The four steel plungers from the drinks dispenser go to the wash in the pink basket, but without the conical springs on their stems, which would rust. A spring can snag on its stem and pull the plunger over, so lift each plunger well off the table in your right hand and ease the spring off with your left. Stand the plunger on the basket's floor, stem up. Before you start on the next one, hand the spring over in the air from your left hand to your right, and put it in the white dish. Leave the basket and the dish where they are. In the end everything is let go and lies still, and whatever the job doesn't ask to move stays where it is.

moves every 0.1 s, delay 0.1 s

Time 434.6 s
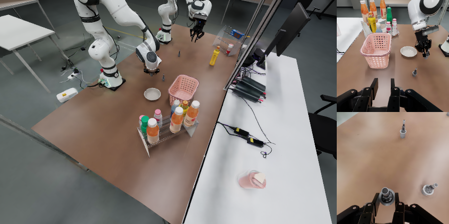C553 R482680499494582556600501508032e405542483 L568627544467557425408501540028e531548688

R585471543501515498490
R591478541501515499490
R594481539501516499490
R596482539502516499490
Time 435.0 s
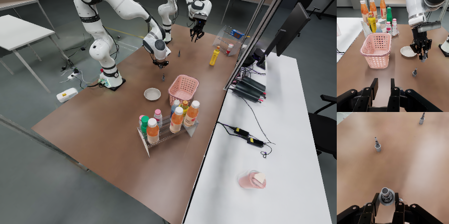C553 R505670512502583556600501495032e408543485 L568627544467557425408501540028e531548688

R597481540502516499490
R597480540502516499490
R594479539502516498490
R591480537502515498490
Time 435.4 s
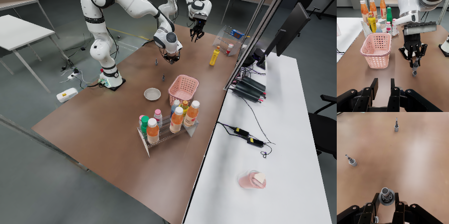C553 R530663523510583555598501479032e419547487 L568627544467557425408501540028e531548688

R582482533502513498490
R576484529501512498490
R567486524501510498490
R560488522500509498490
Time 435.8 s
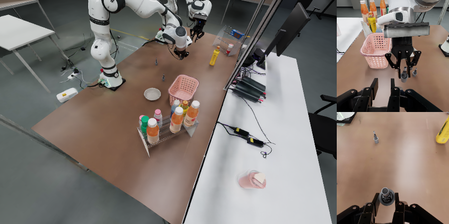C553 R550657532517582554595501468032e430552490 L568627544467557425408501540028e531548688

R550490518500507498490
R543491516500507498490
R533493512501505498490 L500512499
R526495508501504498490 L500525499
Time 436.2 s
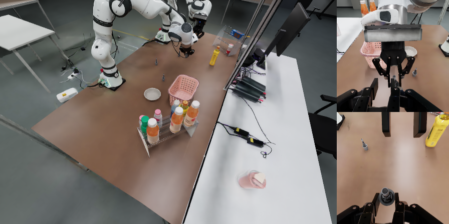C553 R560655537520583553593502463032e436555491 L568627544467557425408501540028e531548688

R519496505501503498490 L500534499
R514497502 L501539497
R511498502 L502536494
R509498502 L503530493
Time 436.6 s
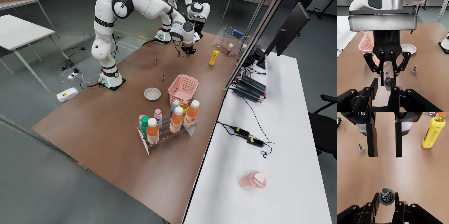C553 R563654538521582553592502461032e438557492 L568634546467557425409500541028e532549687

R509498502 L504519492
R509498502 L504511492
R508499502 L504506493
R506499502 L503504492
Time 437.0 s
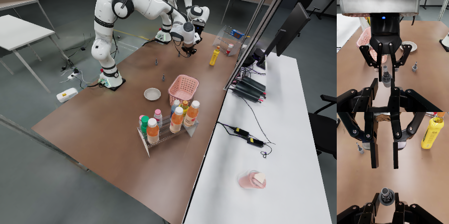C553 R564654538522582553592501460032e438557492 L568640546467558426409500541028e533550685

R504500502 L503504492
R502500502 L503504493
L503503493
L503502494
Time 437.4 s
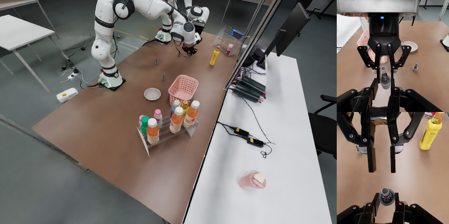C553 R566654538523582552591500460032e439558492 L568640545467558425408500540028e533551685

L503500495
L502499497
hold
hold
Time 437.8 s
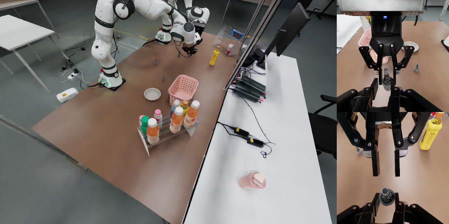C553 R566654538523582553591500460032e439558492 L569641544467557425408501540028e534552684

L498499501
L498499501
L499500502
L499500502
hold
L497504496
L494508491
L492512486
L491515482
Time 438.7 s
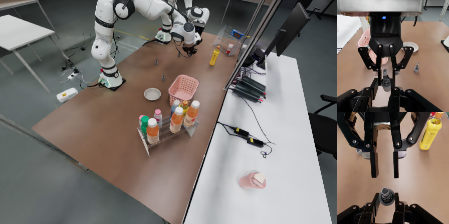C553 R566654538523582553591500460032e439558492 L567641543467557425409500540028e535552683

L493515481
L495513482
L497509486
L499505490
